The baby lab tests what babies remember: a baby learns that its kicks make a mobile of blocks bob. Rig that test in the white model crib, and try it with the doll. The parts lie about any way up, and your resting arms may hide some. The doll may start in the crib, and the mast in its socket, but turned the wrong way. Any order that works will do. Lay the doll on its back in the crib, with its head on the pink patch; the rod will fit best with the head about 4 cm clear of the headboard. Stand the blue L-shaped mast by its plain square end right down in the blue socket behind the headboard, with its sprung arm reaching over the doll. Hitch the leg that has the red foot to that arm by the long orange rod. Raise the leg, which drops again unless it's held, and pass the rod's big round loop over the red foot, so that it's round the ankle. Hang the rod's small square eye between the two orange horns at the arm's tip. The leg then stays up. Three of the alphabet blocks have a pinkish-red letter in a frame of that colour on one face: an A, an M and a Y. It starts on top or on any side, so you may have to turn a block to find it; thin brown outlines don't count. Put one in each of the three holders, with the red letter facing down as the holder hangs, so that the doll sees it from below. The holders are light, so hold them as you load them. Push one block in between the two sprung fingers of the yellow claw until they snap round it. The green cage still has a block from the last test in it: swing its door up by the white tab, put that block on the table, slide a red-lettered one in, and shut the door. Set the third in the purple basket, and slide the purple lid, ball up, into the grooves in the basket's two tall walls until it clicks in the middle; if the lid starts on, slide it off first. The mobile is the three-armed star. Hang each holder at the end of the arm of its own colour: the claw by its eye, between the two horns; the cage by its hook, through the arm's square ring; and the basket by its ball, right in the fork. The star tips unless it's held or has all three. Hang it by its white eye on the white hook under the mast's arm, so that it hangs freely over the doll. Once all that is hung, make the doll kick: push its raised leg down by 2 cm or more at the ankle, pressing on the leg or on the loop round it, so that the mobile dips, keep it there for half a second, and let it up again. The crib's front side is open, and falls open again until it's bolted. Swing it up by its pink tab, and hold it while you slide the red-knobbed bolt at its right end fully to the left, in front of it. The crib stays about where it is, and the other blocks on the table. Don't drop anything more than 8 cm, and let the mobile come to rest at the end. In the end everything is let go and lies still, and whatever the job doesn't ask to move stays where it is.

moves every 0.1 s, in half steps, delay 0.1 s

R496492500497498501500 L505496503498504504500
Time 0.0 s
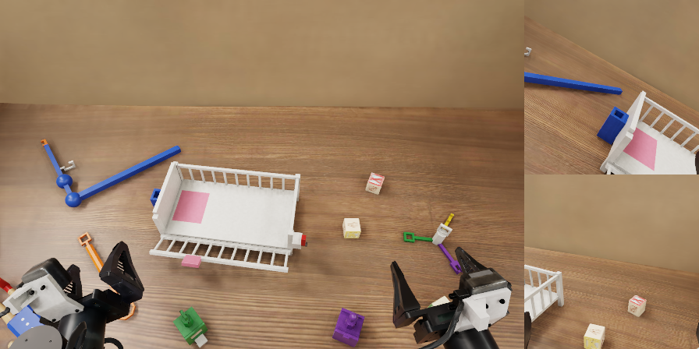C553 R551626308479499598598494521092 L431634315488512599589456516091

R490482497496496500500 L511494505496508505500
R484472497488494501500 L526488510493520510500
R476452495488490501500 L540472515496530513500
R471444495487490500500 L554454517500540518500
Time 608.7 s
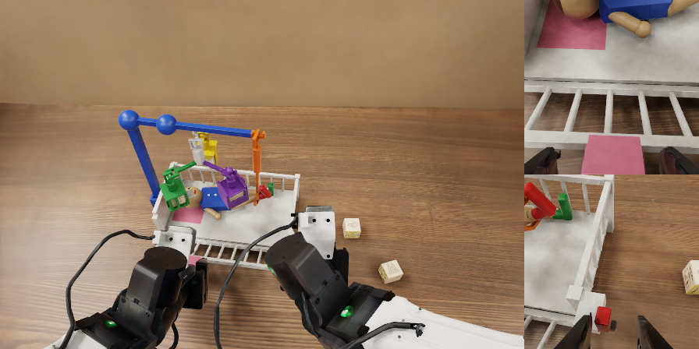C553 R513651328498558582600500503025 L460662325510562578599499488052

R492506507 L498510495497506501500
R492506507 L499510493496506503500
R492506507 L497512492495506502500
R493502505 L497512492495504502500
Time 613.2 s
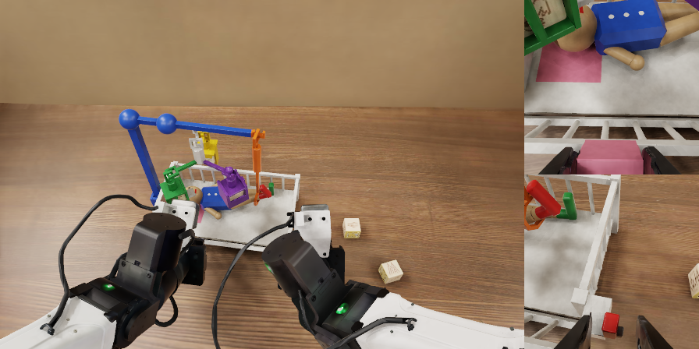C553 R511651329497557582600500504025 L462654333511567574599500485032

L508482539494500499500
L508490535
L507492532496500498500
R501504498 L505496527
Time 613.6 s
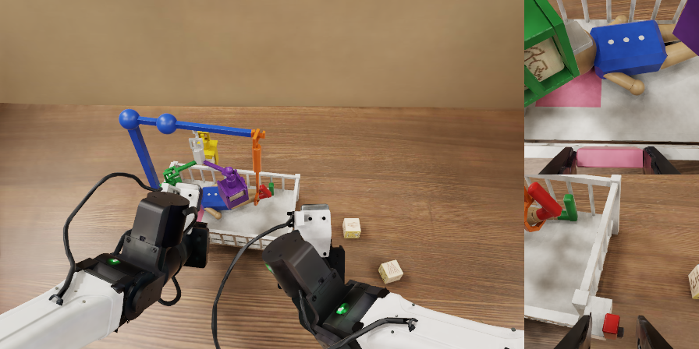C553 R511651329497557582600500504025 L463653338511568572599500485032

R503504499 L504496524
R503504499 L504498520
R503504499 L503498517
R496502500 L504498515
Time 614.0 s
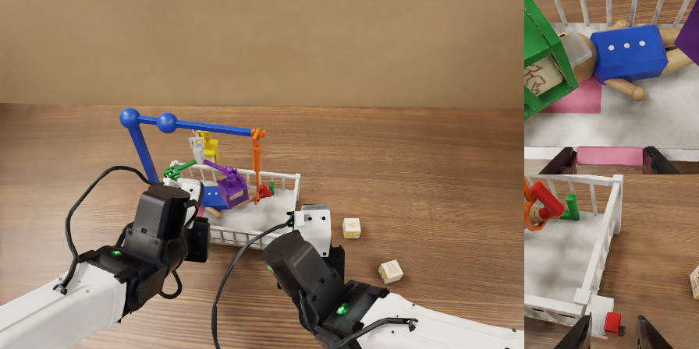C553 R511651329496557582600500504025 L463653339511569572599500485032

R487502500 L504498515
R479500501500498500500 L504498515
R474498503 L504498515
R469498505502498501500 L504498515
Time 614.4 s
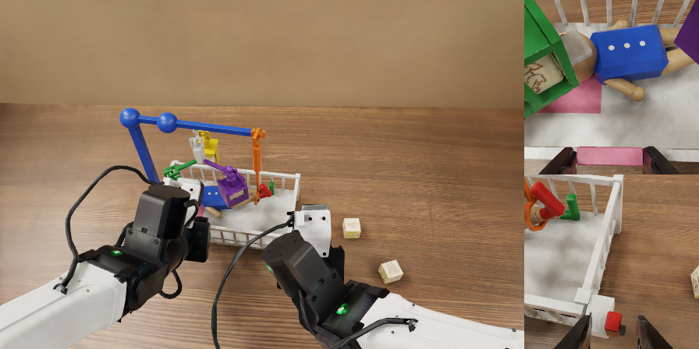C553 R510651329496557582600501504025 L463653339511569572599500485032

R465496508501498503500 L504498515
R474498507 L504498515
R472496507 L505498513
R468494507 L505498513
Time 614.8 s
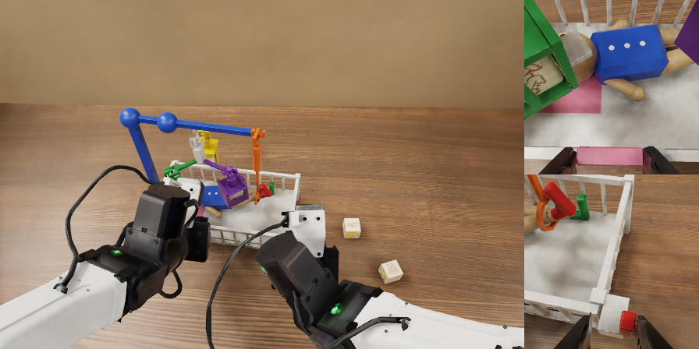C553 R508651329494557582600503505025 L463653339511569572599500485032

R468494507 L505498513
R468494507502498501500 L505498513
R469494505 L505498513
R471494506 L505498513
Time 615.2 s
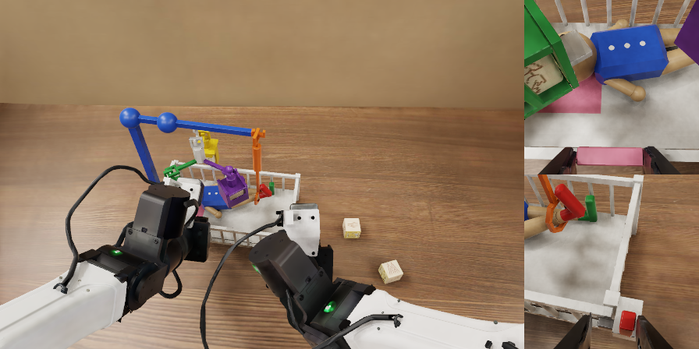C553 R506651329494557582600503505025 L463653339511569572599500485032

R473494505 L503498512
R478496505 L505498513
R478494505 L505498513
R478494505 L503498512
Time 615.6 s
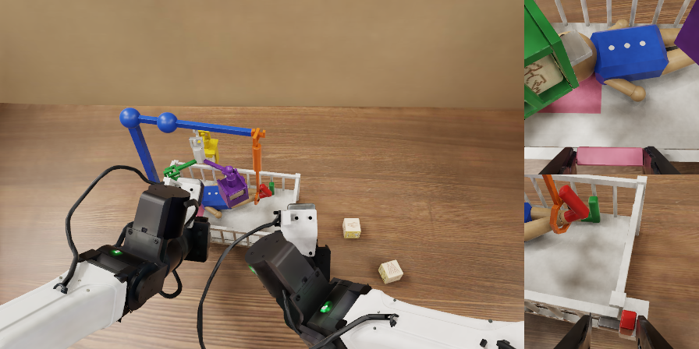C553 R505651329495557582600503505025 L463653339511569572599500485032

R478496505 L505498513
R478494505 L505498513
R480494504500494504500 L503498512
R481494502500494504500 L504498511
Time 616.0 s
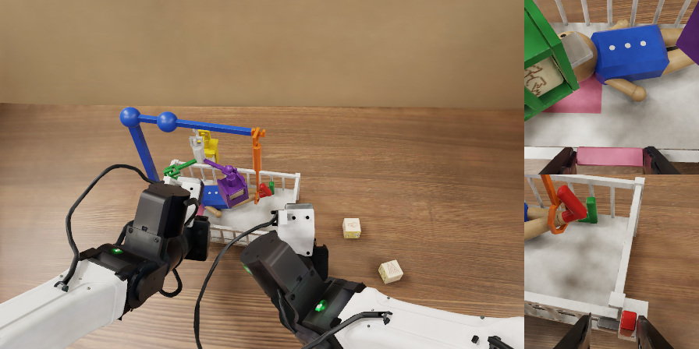C553 R505651330497556583600501503026 L463653340511569572599501485032

R481494502500494504500 L505498509
R481494502500494504500 L505498509
R484494501500494504500 L505498509
R484494501500494504500 L505498509
R484494501500494504500 L505498509
R484496501500494504500 L505498507
R485496499500494504500 L505498507
R485496499500494504500 L505498507
R485496499500494504500 L505498507
R485496499500494504500 L505498507
R485496499500494504500 L505498507
R492498503498496504500 L501498503497500496519
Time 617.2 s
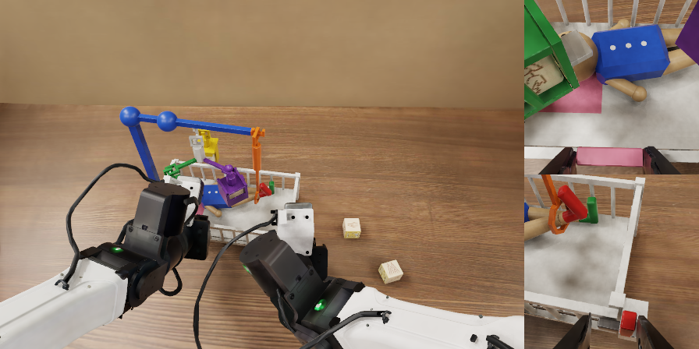C553 R505651330497556583600501503026 L463653340510569572599501485032

R502502505499500502500 L499500497497500496519
R504496502 L502498496499500497511
R506494496500502500500 L504496495
R508482484 L504476487502502496500
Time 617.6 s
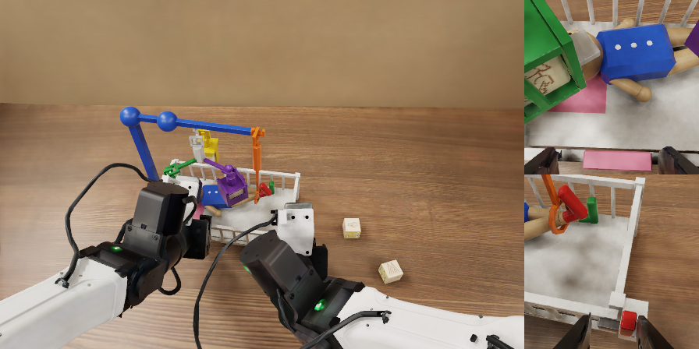C553 R505651330497556583600501503026 L462653340510569571599501486051

R509470473 L509454478507504495500
R509464462 L508436466508504493500
R511462463503504504500 L504434460508502493500
R525476476504508502500 L507454468505502494500
